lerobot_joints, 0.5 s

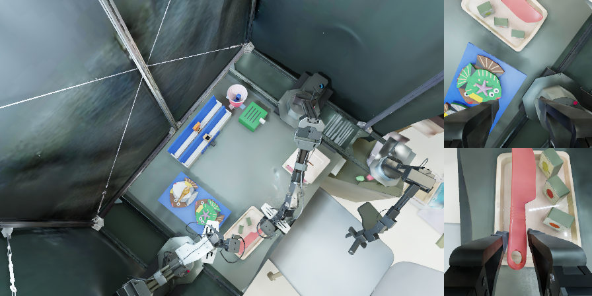R joints 25 37 -14 -33 39 56, -209 114 64, 7 60 -80, 99 -14 -2, 22. L joints -17 -34 31 0 92 42, -44 296 232, -1 0 -100, -51 86 0, 52. Camera -40 195 1511, 14 -17 -97, -78 -62 -1
{"right_j1.pos": 25.4, "right_j2.pos": 36.8, "right_j3.pos": -14.0, "right_j4.pos": -32.9, "right_j5.pos": 38.5, "right_j6.pos": 55.6, "right_grip.pos": 35, "left_j1.pos": -16.6, "left_j2.pos": -33.6, "left_j3.pos": 30.9, "left_j4.pos": -0.2, "left_j5.pos": 92.3, "left_j6.pos": 42.1, "left_grip.pos": 85}

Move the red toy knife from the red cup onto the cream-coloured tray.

{"right_j1.pos": 26.4, "right_j2.pos": 38.3, "right_j3.pos": -11.8, "right_j4.pos": -37.3, "right_j5.pos": 34.4, "right_j6.pos": 60.2, "right_grip.pos": 10, "left_j1.pos": -16.6, "left_j2.pos": -33.6, "left_j3.pos": 30.9, "left_j4.pos": -0.2, "left_j5.pos": 92.3, "left_j6.pos": 42.1, "left_grip.pos": 86}
